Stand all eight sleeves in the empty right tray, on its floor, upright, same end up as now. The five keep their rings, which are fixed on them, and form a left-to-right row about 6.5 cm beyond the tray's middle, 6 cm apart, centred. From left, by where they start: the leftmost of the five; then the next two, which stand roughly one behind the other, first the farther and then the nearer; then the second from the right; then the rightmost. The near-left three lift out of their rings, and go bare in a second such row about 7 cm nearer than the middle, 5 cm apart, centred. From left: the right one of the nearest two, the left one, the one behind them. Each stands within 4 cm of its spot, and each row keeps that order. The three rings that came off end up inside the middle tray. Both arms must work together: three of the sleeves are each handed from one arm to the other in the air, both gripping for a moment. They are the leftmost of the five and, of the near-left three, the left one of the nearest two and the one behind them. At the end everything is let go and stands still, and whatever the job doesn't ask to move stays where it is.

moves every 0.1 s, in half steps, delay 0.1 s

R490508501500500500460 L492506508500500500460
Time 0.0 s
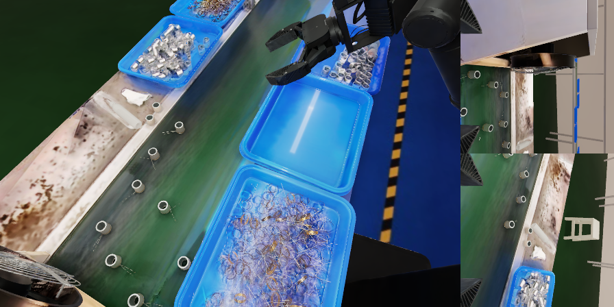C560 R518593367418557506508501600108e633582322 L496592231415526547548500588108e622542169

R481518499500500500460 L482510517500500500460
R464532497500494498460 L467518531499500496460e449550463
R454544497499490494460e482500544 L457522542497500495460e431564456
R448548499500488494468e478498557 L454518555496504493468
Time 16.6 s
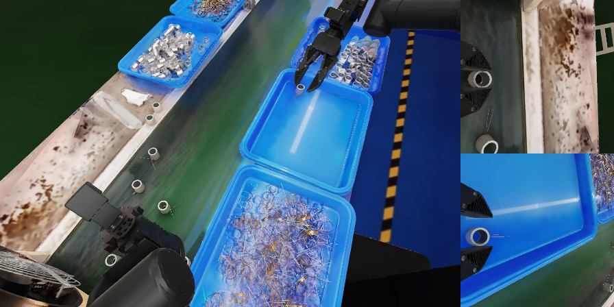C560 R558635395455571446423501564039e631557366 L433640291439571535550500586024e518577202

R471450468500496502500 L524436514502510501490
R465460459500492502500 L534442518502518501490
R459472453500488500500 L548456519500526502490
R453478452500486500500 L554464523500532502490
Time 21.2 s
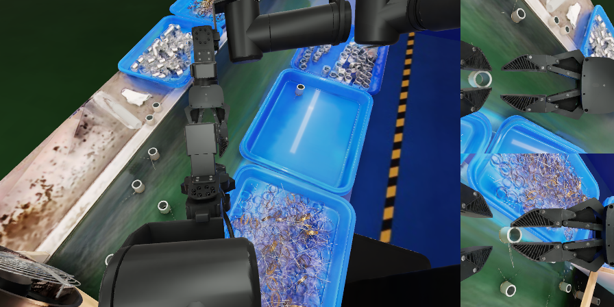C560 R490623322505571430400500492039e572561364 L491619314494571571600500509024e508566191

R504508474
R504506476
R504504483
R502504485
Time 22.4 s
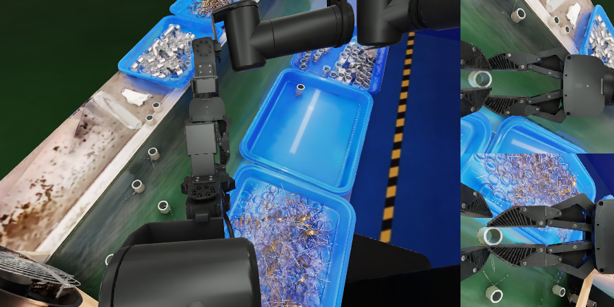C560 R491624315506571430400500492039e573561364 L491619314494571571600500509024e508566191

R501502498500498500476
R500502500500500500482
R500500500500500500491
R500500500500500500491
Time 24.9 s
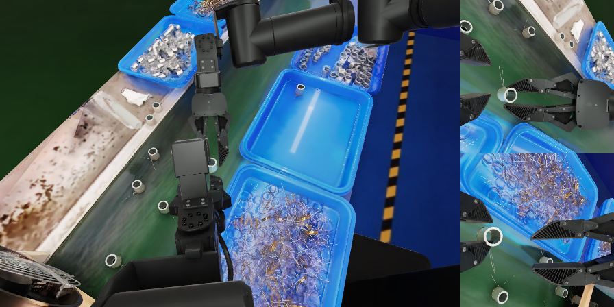C560 R493624320506571430400500492024e576560366 L487616303487570570599501517039e510565181

R558502539500530500490 L487512464500462498500
R568504532500534498490 L490512468501462498500
R569504528500536498490 L493510471501464498500e560544499
R571504527501538498490 L491512471501462498500e561544505
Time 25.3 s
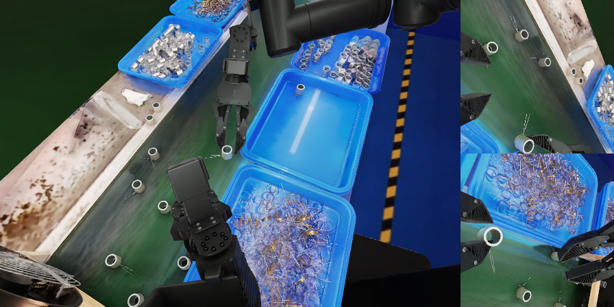C560 R503624327489570430401499515024e594555375 L482618295468570563590502543039e519571178

R571506527501538498490 L491512471503462495500
R572510525501536498490 L490514470501462496500
R572512525501536496490 L488512470501462498500
R572516525499536496490 L491512473501464498500
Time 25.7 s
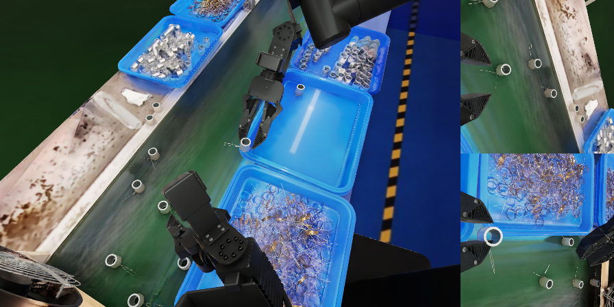C560 R514625333468570436410499543024e612541381 L478620289452570552574501567039e530578179

R571518527499536496490 L491512471501462498500
R569528528501534496490 L491512471501462498500
R566536524501534496490 L490516470501462498500
R559542520499530494490 L488516470501462498500e554526532
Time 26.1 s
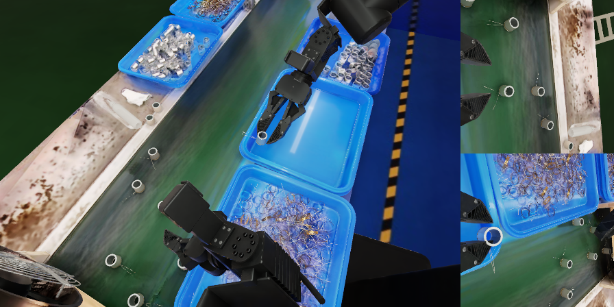C560 R525628339452570447425498566024e619524384 L475621282439570538553501585039e539583182

R552544518499524494490 L490516470501462498500e553524538
R535542514500514498490 L490516470501462498500
R525542510500506498490 L490516470499462496500
R512536505 L489516472499462496500
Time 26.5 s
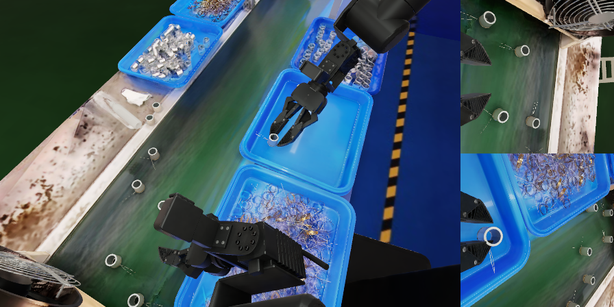C560 R533636343446571454435500576024e620522384 L471623276431570520528500596039e549588189

R506530500 L487516472501462498500
R502520500 L488520470501460498500
R502514500 L490520470501460498500
R500508500500500500517 L491520471501462498500
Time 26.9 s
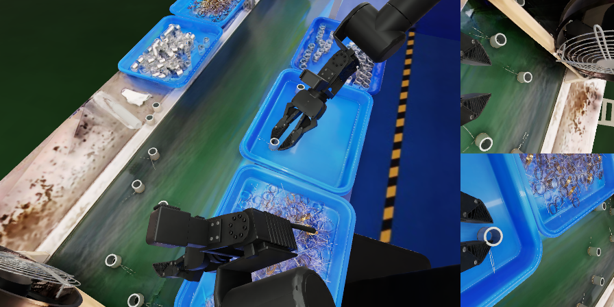C560 R534641343446571455436500577024e621527383 L468625269429570500499500600039e555590197

R500504498500500500517 L491520471500462498500
R500500500500500500514 L491520471500462498500
R500500500500500500505 L489520474501462498500
L485520473500466500500e490498532
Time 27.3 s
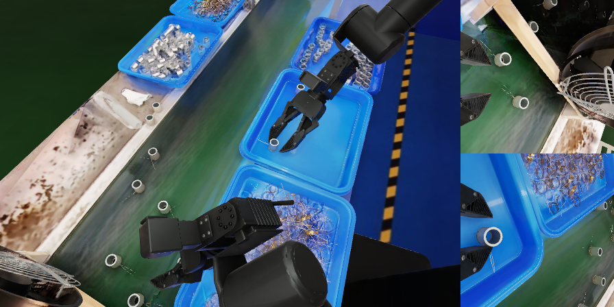C560 R534642343446571455436500577038e621528383 L465629263432570480472500596039e558591206

L486518477500472500500e483498521
L490512484500482500500
L493508489500488498500
L495508487500492498500
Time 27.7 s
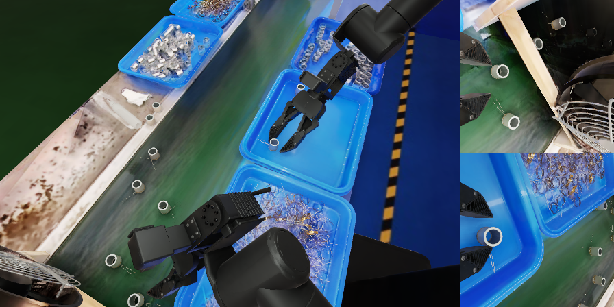C560 R534642343446571455436500577039e621528383 L463632258436570468456500590039e556591211

L493508489500494500500e486500493
L495508489500494500500e488500493
L494506491
L496506493500496500500
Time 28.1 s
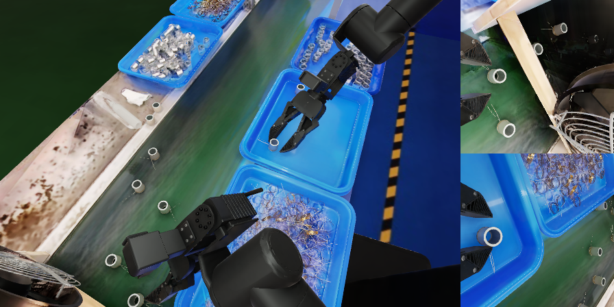C560 R534642343446571455436500577039e621528383 L462633256438570466452500588039e554590211

L496506491
L496506493
L497504497e491500490
L500504498e492500492
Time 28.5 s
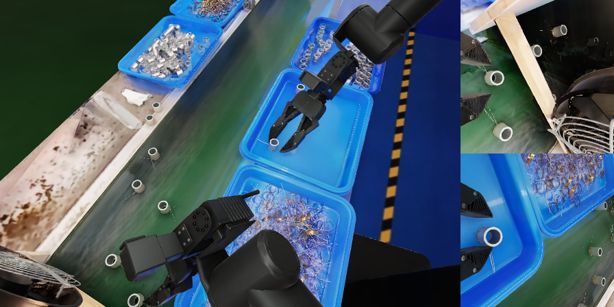C560 R534642343446571455436500577039e621528383 L461634255438570465450500587039e554590211

hold
hold
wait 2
R500486500
R500474500
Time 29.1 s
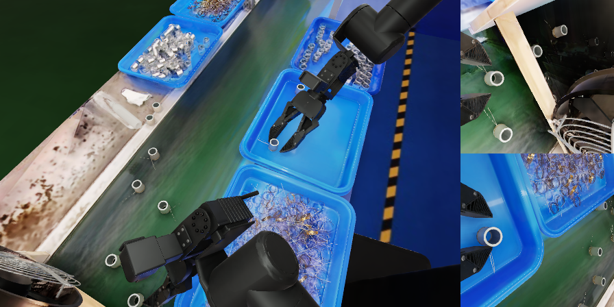C560 R534641343446571455436500577039e621527383 L461634254438570465450500587039e553590210

R496452501
R492440500
R475440500500502500500
R459444500500504500500
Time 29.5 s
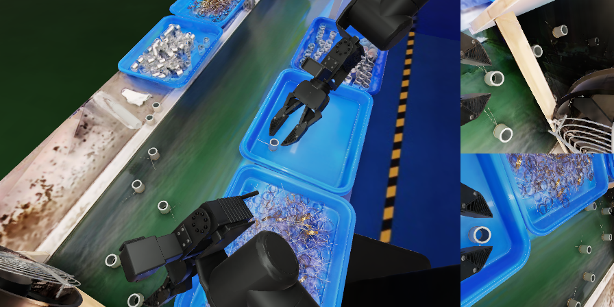C560 R533632343446571455437501577039e619519384 L461634254438570465450500587039e553590210

R440460501500508502500
R428474502502510501500
R423484497500510502500
R419484498499510504500
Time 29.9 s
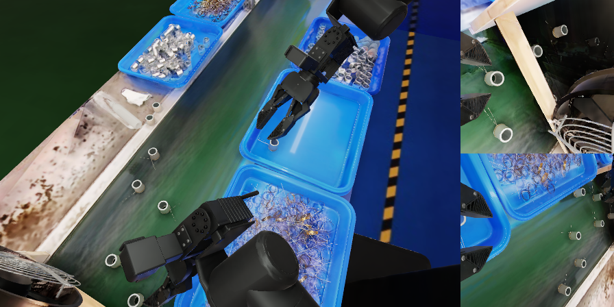C560 R522626344444572459442501581039e618519385 L461634254438570465450500587039e553590210

R419490498499510504500
R420492502499512504500
R419492500499512504500
R420492502499512502500
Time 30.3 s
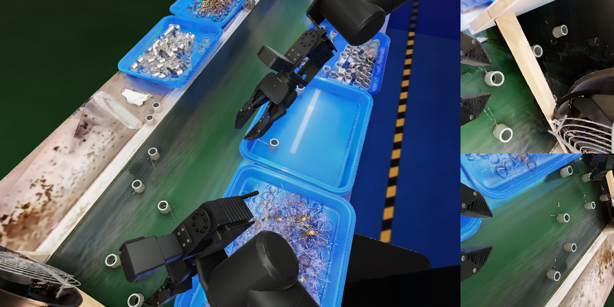C560 R508626344441572463448500585039e617533383 L461634254438570465450500587039e553590210

R418492502499510502500e473584476
R417492505501510504500e466580474
R418492502499512504500
R420492502499512502500
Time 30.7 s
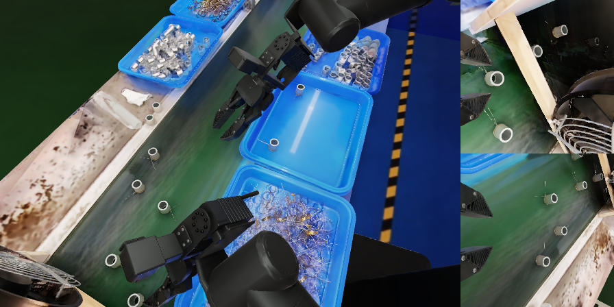C560 R493626344438572468454500589039e611548378 L461634254438570465450500587039e553590210

R422496501499512502500
R421496500500512502500
R425502499500510502500
R425502497499508502500
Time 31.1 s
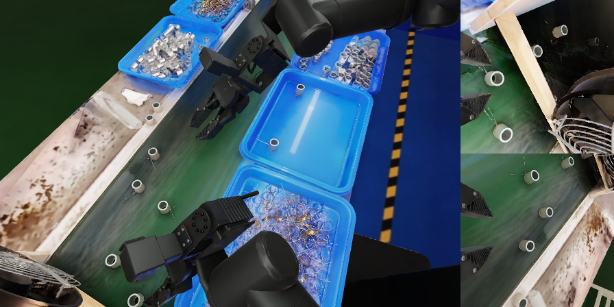C560 R478627345435571473462500593039e600558373 L461634254438570465450500587039e553590210

R429512496500506500500
R433516495500504500500
R457510493e462522475
R467514494e474518478
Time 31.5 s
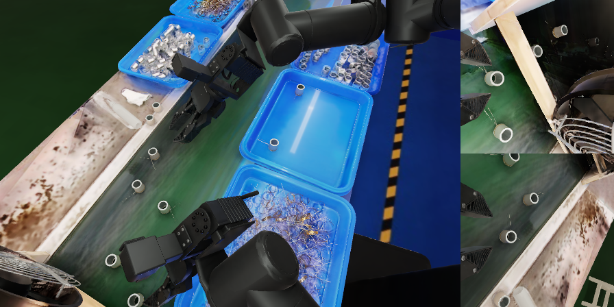C560 R465629344434571476466500594039e589563368 L461634254438570465450500587039e553590210

R469518493
R471520493
R482512492
R486510493
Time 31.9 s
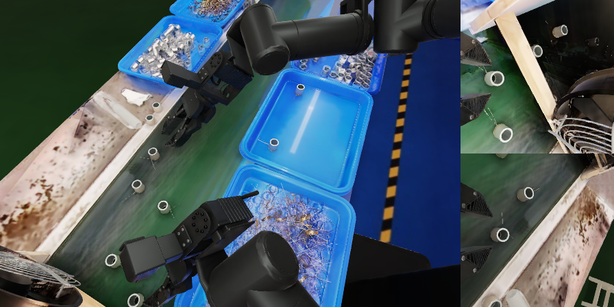C560 R459633343434571476466500594039e583566364 L461634254438570465450500587039e553590210

R486512495
R488512495
R491510496
R493508496
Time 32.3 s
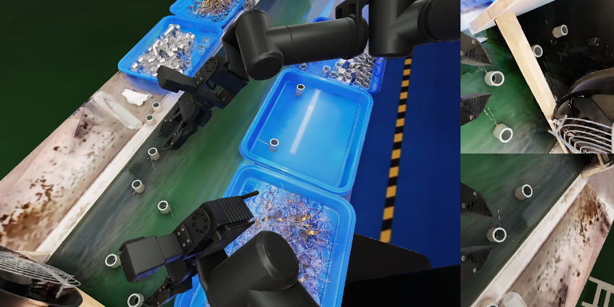C560 R457635343434571476466500594039e581567363 L461634254438570465450500587039e553590210

R493508496
R490510494
R493508496
R497504497
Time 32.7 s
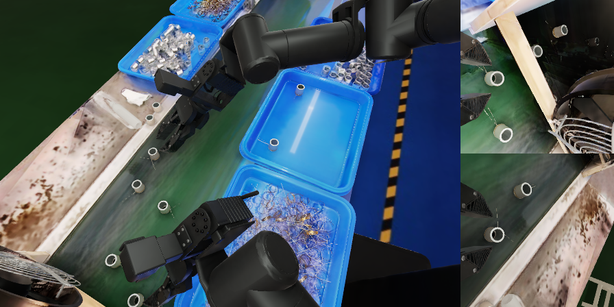C560 R455636342434571476466500594039e579567361 L461634254438570465450500587039e553590210

hold
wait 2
R491508496 L494506493
R484514494 L487514489
R481520490 L480520487
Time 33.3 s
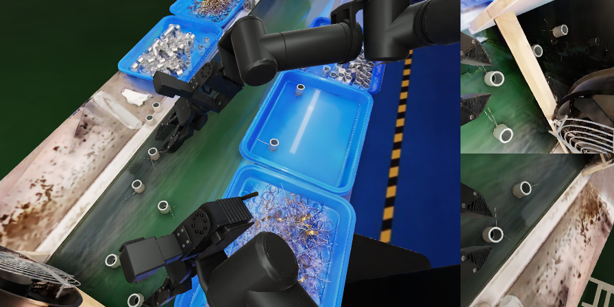C560 R454638342434571476466500594039e578568360 L460635254438570465450500587039e553590210

R479520491 L480520487
R483518492 L482518488e480498487
R488512495 L487512491e480498485
R491510498 L488506495
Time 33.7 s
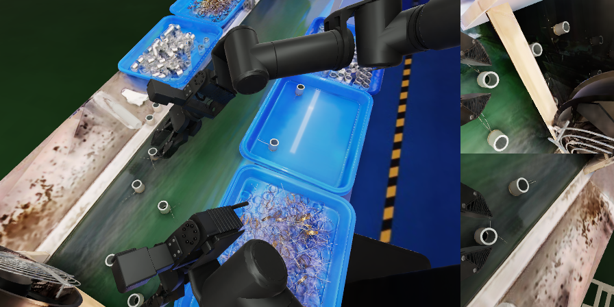C560 R450641340434571476466500594039e574569357 L457639252439571465450500587039e550590208

R491508496 L491508498
R491508496 L493510496
R491508496 L492508494
R495508497 L493506496
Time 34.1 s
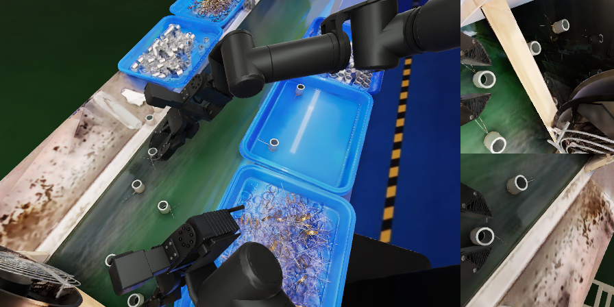C560 R449643339434571476466500594039e572569356 L455641251438570465450500587039e549590207

R495506497 L493506496e485498489
R493508498 L493506496e482496488
R496504499 L493502498
hold
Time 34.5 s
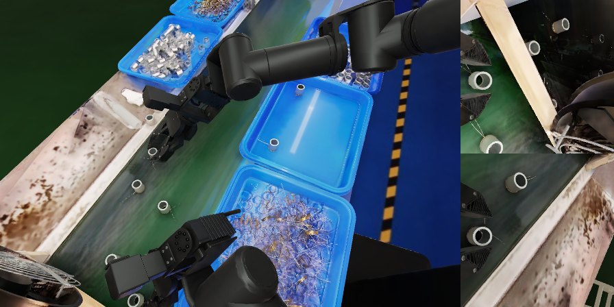C560 R447644339434571476466500594039e571569355 L454642250438570465450500587039e547589206

R500500500500500500476 L500500502500500500476
R500500500500500500476 L500500502500500500476
R500500500500500500481 L500500502500500500481
R500500500500500500492 L500500502500500500491
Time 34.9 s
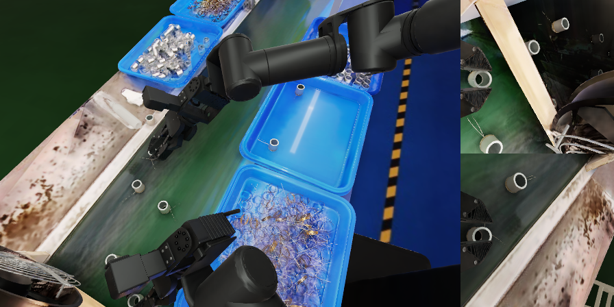C560 R447645339434571476466500594024e571569354 L454642250438570464450500587024e546589206

R500500500500500500492 L500500502502500500491
R500500500500500500492 L500500500502500500491
hold
hold
hold
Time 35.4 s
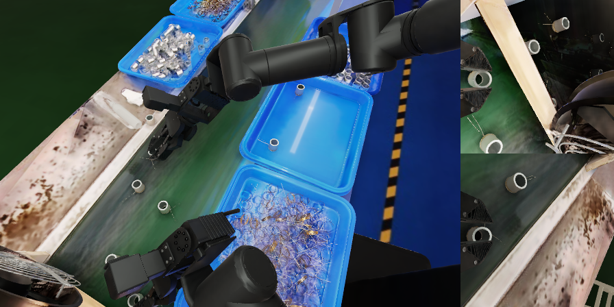C560 R447645339434571476466500594024e571569355 L454642250439571465450500587024e546589206

hold
R500486500 L502494500
R500472500 L500488500
R506450507 L500478498
R512434514 L499470496
R526436520500498502490 L505456505498502500490
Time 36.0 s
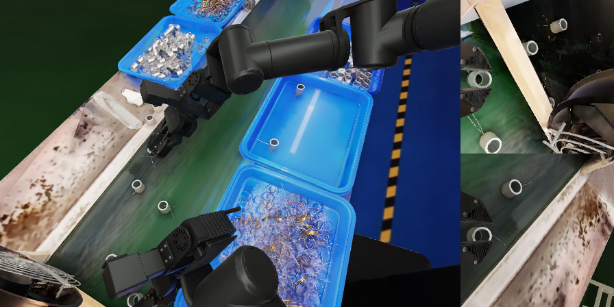C560 R449638338434571475465501594024e573568357 L454639250439571465450500587024e547589206

R538442521500496502490 L511446512
R552458526500494500490 L527450526502512500490
R556466527500490500490 L542458535504520499490
R562478532502488500490 L546468534500530500490
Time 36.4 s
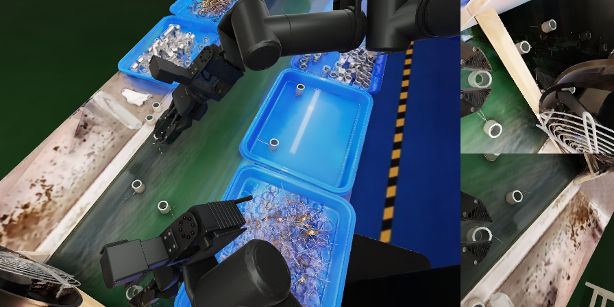C560 R457628342435571472461501592024e581564365 L457629254436571469456500590024e551590207

R564482533500488502490 L547476538500536500490
R566492533500488500490e563480527 L547484538500540500490
R569498534501488498490e560478524 L545488540500540500490
R566498531500488500490 L547492538498540500490
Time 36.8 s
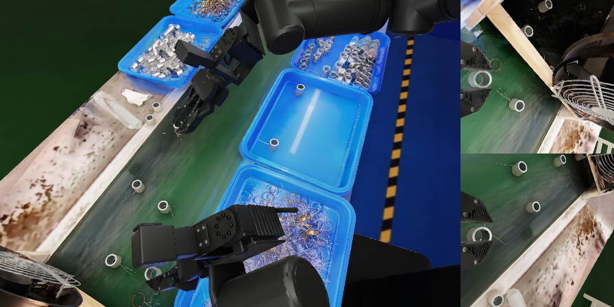C560 R470625347438571466453500588024e592559372 L466624262431571487481499598024e555590199

R566500533502488500490 L547492538498540500490
R571504533502488500490 L547494538500540500490e509494463
R570502530500488500490 L547496538500540502490e508494467
R570504532500488498490 L546498536500538500490
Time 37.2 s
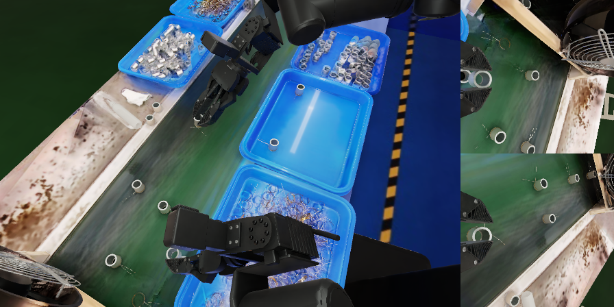C560 R483624353441570461444500583024e603552377 L476623270430571508510499599024e555589191

R568504530501488498490 L546498536498538500490
R569504534502488500490 L545494540498540500490
R571504533500488500490 L545494540500540500490
R571506535501488498490 L541492539500540502490e482490478
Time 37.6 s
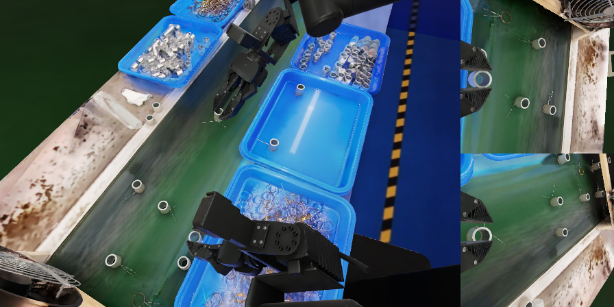C560 R496624358445570455436500577024e611543380 L486623278435571527538499593024e553587184

R571506533501488498490 L543494539499540502490e479490483
R568504532501488498490 L543494539500540502490
R571504533501488498490 L543494539500540502490
R568502532501488498490 L542494537499540502490
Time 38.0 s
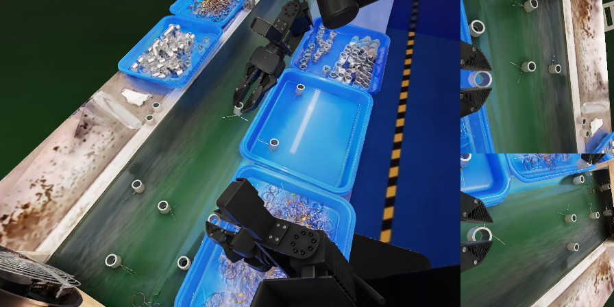C560 R509624363450570450429500571024e616534382 L495622287445571545563499578024e548585180

R569506534501488498490 L543492539499540502490
R570506532500488498490 L541492539500538502490
R572508531500488498490 L541494539500538502490
R570508532501488498490 L542496537499540502490
